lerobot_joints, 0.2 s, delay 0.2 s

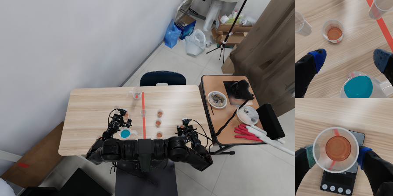R joints -19 50 -9 83 44 9 -22, 246 -298 74, 57 11 -82, 19 -98 0, 49. L joints -2 -40 25 102 -35 3 45, 308 137 137, 58 -27 -77, -42 -91 0, 69. Camera -171 5 1276, 50 -3 -87, -3 -100 2
{"right_j1.pos": -19.0, "right_j2.pos": 49.6, "right_j3.pos": -8.6, "right_j4.pos": 82.7, "right_j5.pos": 44.5, "right_j6.pos": 9.2, "right_j7.pos": -22.0, "right_grip.pos": 53, "left_j1.pos": -2.3, "left_j2.pos": -39.7, "left_j3.pos": 25.0, "left_j4.pos": 102.2, "left_j5.pos": -34.8, "left_j6.pos": 2.6, "left_j7.pos": 45.3, "left_grip.pos": 75}

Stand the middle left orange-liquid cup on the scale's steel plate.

{"right_j1.pos": -16.6, "right_j2.pos": 49.0, "right_j3.pos": -9.8, "right_j4.pos": 77.2, "right_j5.pos": 43.8, "right_j6.pos": 12.0, "right_j7.pos": -20.0, "right_grip.pos": 50, "left_j1.pos": -2.3, "left_j2.pos": -39.7, "left_j3.pos": 25.0, "left_j4.pos": 102.2, "left_j5.pos": -34.8, "left_j6.pos": 2.6, "left_j7.pos": 45.3, "left_grip.pos": 75}
